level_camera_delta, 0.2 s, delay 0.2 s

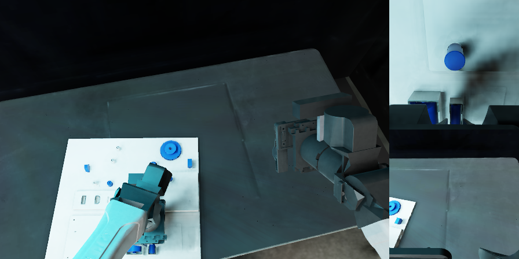R 215 576 242, -16 69 71, 98 1 21, 73. L -98 764 72, -1 100 0, 100 1 2, 22. Camera 794, 1 89 45, 100 -1 0

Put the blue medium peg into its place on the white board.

R500500500500500500500 L501442519513505497505
